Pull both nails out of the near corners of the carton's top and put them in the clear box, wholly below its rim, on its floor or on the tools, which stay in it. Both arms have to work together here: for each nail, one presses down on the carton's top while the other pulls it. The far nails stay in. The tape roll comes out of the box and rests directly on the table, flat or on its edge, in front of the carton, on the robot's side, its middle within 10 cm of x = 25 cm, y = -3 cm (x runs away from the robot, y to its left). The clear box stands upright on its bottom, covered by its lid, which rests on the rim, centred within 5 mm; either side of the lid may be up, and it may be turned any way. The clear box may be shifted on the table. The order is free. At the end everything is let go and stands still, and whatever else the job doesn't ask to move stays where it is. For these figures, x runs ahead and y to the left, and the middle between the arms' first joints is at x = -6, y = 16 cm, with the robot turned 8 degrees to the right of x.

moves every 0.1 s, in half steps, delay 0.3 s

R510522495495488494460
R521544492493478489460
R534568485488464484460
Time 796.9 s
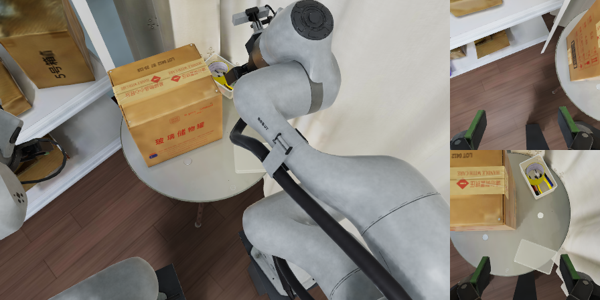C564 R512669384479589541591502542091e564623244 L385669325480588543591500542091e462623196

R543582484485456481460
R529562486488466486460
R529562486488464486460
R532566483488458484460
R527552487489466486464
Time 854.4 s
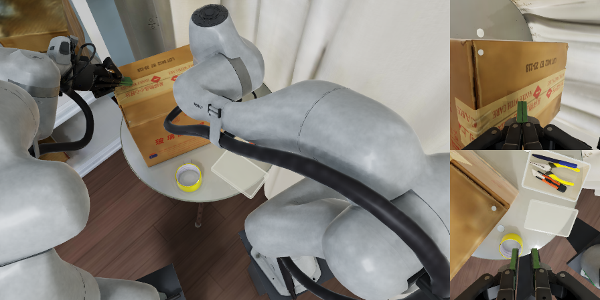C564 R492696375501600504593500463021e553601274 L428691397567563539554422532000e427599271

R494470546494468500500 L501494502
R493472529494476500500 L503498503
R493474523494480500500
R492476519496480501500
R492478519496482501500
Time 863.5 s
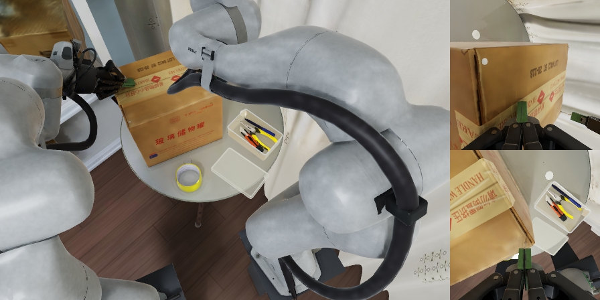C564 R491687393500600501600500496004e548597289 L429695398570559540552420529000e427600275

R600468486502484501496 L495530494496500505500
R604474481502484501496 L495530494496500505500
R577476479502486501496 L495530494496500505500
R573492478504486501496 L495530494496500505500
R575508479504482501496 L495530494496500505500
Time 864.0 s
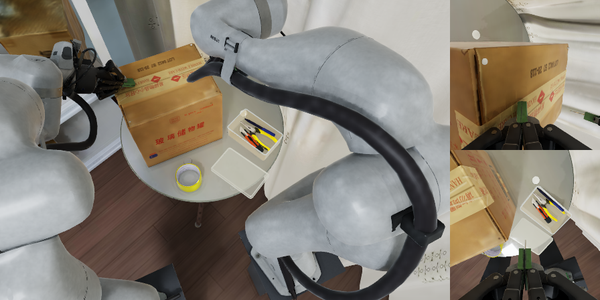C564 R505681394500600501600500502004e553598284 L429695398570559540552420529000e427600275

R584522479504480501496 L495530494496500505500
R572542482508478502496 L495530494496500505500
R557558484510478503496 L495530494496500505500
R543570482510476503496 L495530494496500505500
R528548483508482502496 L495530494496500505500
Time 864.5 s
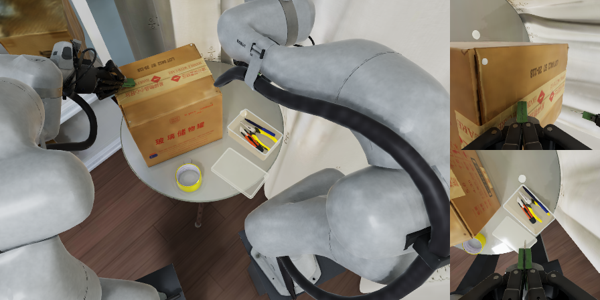C564 R519684393500600501599500511004e557600279 L429695398570559540552420529000e427600275

R517550486508484502496 L495530494496500505500
R511554491508484502496 L495530494496500505500
R509568490508484502496 L495530494496500505500
R511550493506488502496 L495530494496500505500
R510556495506488502496 L495530494496500505500
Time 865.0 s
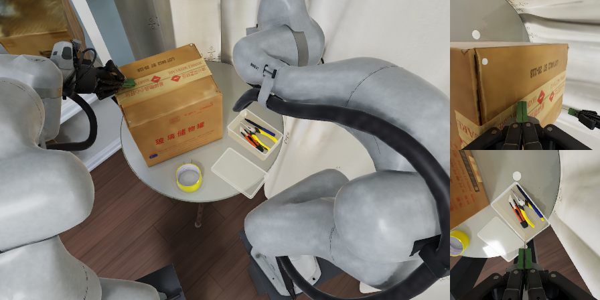C564 R525698391499600504598500522004e559601277 L429695398570559540552420529000e427600275

R509560498508486502496 L495530494496500505500
R508574500508484502496 L495530494496500505500
R508556500506488502496 L495530494496500505500
R506558500504488499496 L495530494496500505500
R506554502504488499496 L495530494496500505500
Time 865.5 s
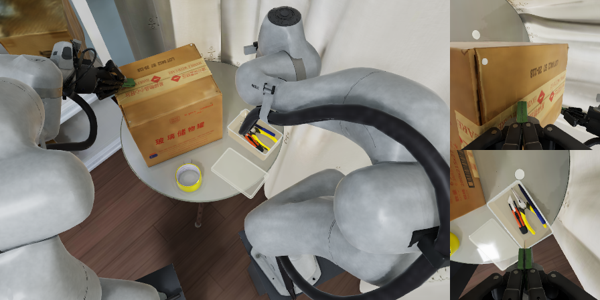C564 R525712389497600506595501530004e559601279 L429695398570559540552420529000e427600275

R505556504504488499496 L495530494496500505500
R505552504504490501496 L495530494496500505500
R505536506504492501496 L495530494496500505500
R504526507504492501496 L495530494496500505500
R502518509504492501496 L495530494496500505500
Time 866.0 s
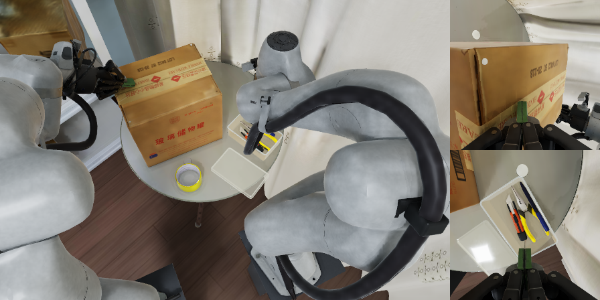C564 R526725388497600508593500536004e556599285 L429695398570559540552420529000e427600275

R500514508504492501496 L495530494496500505500
R500512508504494501496 L495530494496500505500
R500510508504494501496 L495530494496500505500
R500510508504494501496 L495530494496500505500
R500508508502494501496 L495530494496500505500
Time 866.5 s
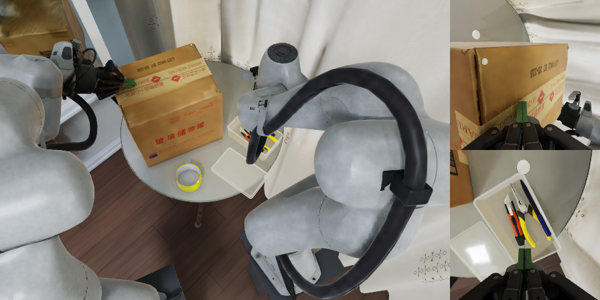C564 R526732387496600508592500539004e554598291 L429695398570559540552420529000e427600275

R500506508 L495530494496500505500
R499500510 L495530494496500505500
R499494510 L495530494496500505500
R499490510 L495530494496500505500
R499488510 L495530494496500505500
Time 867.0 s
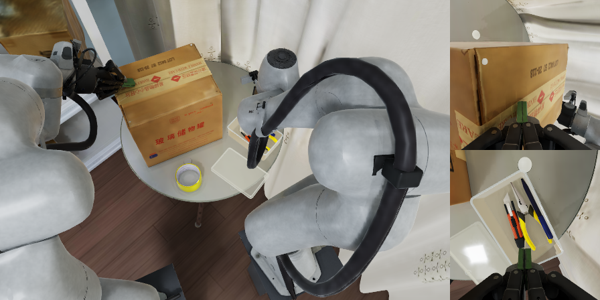C564 R526736387496600508591500541004e552597294 L429695398570559540552420529000e427600275

R498488512 L495530494496500505500
R498488512 L495530494496500505500
R499488510 L495530494496500505500
R500488508 L495530494496500505500
R500490506 L495530494496500505500
R499492504 L495530494496500505500
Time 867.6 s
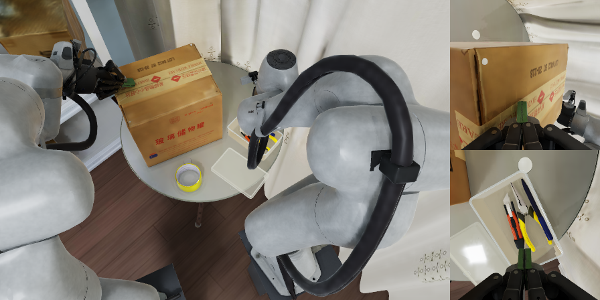C564 R526737387496600508591500542004e552597295 L429695398570559540552420529000e427600275

R500494500 L495530494496500505500
L495530494496500505500
L495530494496500505500
R501500496 L495530494496500505500
R501502496 L495530494496500505500
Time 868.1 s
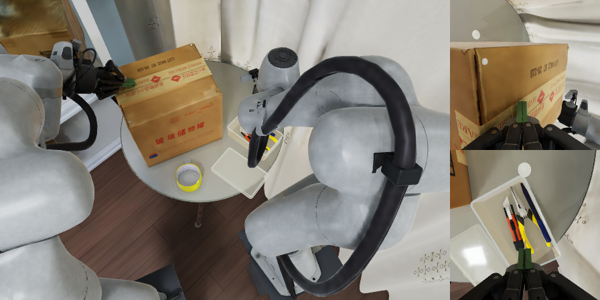C564 R526735388495599510591500542004e553597295 L429695398570559540552420529000e427600275

L495530494496500505500
L495530494496500505500
L495530494496500505500
L495530494496500505500
L495530494496500505500
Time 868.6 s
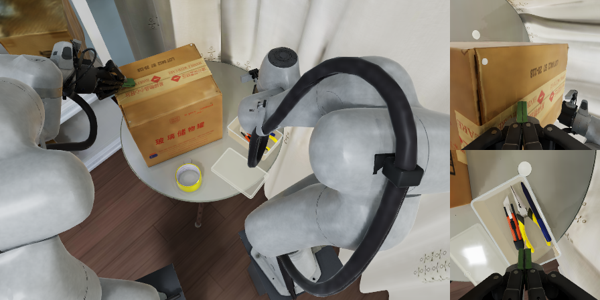C564 R526735388496599509591500542004e553597295 L429695398570559540552420529000e427600275

R504520501500498500496 L495530494496500505500
R508538500498496499496 L495530494496500505500
R508538500 L495530494496500505500
R510548503499496498496 L495530494496500505500
R509550505 L495530494496500505500
R509550505 L495530494496500505500
R507542504501498498496 L495530494496500505500
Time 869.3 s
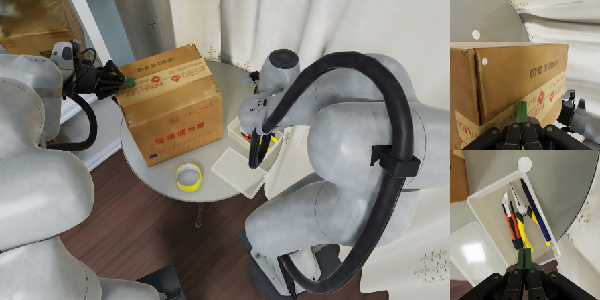C564 R528738387496600507590501544004e552597297 L429695398570559540552420529000e427600275

R507538504 L495530494496500505500
R505532506 L495530494496500505500
R504530507502498501496 L495530494496500505500
R507530506 L495530494496500505500
R507530506 L495530494496500505500
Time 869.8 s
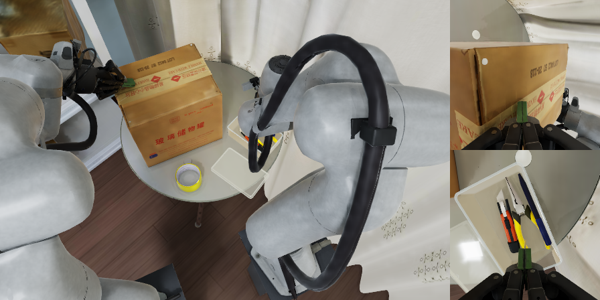C564 R529744387497600506589500546004e548597304 L429695398570559540552420529000e427600275

R508528507 L495530494496500505500
R506522508 L495530494496500505500
R504518507 L495530494496500505500
R504512507 L495530494496500505500
R504510507 L495530494496500505500
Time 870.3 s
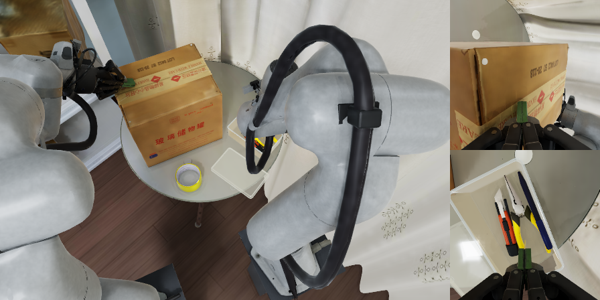C564 R530748387496600505588501547004e546597309 L429695398570559540552420529000e427600275

R504508507 L495530494496500505500
R503508509 L495530494496500505500
R503508505 L495530494496500505500
R501506502 L495530494496500505500
L495530494496500505500
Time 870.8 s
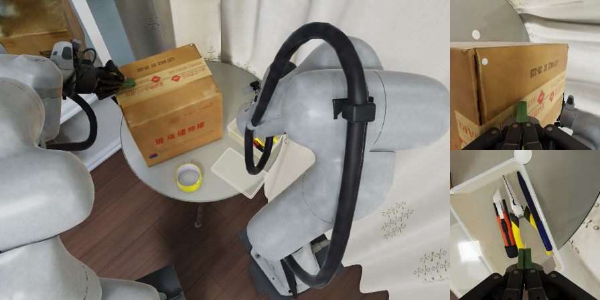C564 R530749387496600506588501547004e545597310 L429695398570559540552420529000e427600275

L495530494496500505500
L495530494496500505500
L495530494496500505500
L495530494496500505500
R498498499498500499516 L495530494496500505500
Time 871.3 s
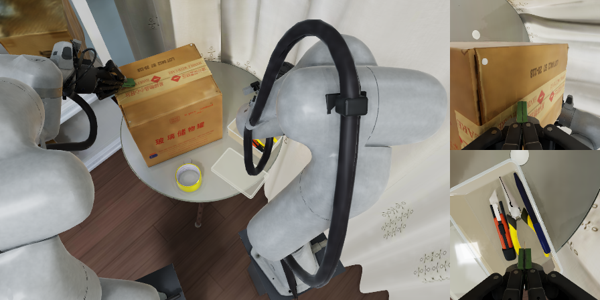C564 R530750388497600507588500547004e543597312 L429695398570559540552420529000e427600275

R498498499498500499516 L495530494496500505500
R498498499498500499516 L495530494496500505500
R498498499498500499505 L495530494496500505500
L495530494496500505500
L495530494496500505500
L495530494496500505500
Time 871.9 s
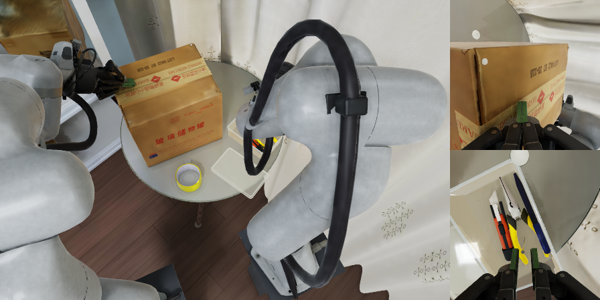C564 R530750388497600507588500547020e543597312 L429695398570559540552420529000e427600275

L495530494496500505500
L495530494496500505500
L495530494496500505500
L495530494496500505500
R500474500 L495530494496500505500
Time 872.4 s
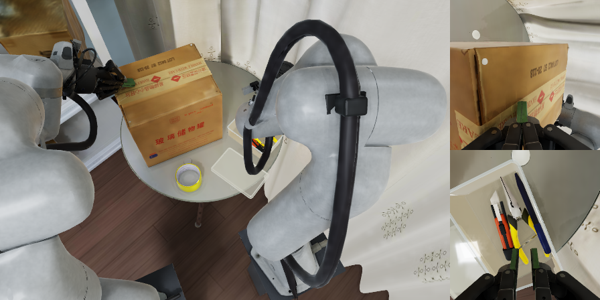C564 R530750388497600506588500547020e543597312 L429695398570559540552420529000e427600275

R500448500 L495530494496500505500
R501420502502504501500 L495530494496500505500
R503400503504506501500 L495530494496500505500
R503372505503516503500 L495530494496500505500
R503352505504524501500 L495530494496500505500
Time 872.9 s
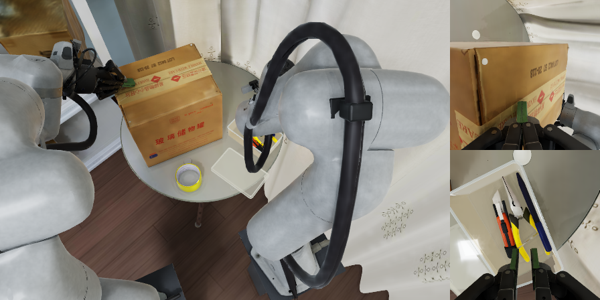C564 R529747388498600504588500547020e545597308 L429695398570559540552420529000e427600275

R502336507504530501500 L495530494496500505500
R503330509504532499500 L495530494496500505500
R498334508502536499500 L495530494496500505500
R488338505501538498500 L495530494496500505500
R459354498498544499500 L495530494496500505500
